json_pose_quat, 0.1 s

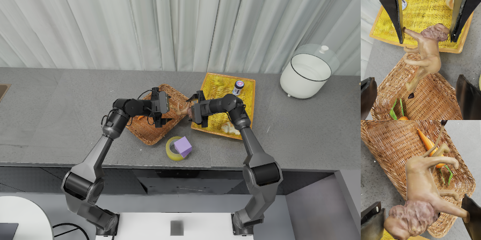R 406 -66 175, 32 69 -65, 84 11 54, 73. L 382 26 225, 45 -63 -63, -84 -5 -54, 82. Camera -86 -10 874, 53 -1 -84, -1 -100 1
{"right": {"position": [0.406, -0.066, 0.175], "rotation": [0.073, -0.523, -0.743, -0.413], "gripper": 0.073}, "left": {"position": [0.382, 0.026, 0.225], "rotation": [0.038, 0.587, -0.687, 0.427], "gripper": 0.082}}

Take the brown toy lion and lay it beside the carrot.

{"right": {"position": [0.416, -0.069, 0.180], "rotation": [0.054, -0.532, -0.730, -0.426], "gripper": 0.031}, "left": {"position": [0.390, 0.002, 0.204], "rotation": [0.026, 0.588, -0.676, 0.443], "gripper": 0.083}}
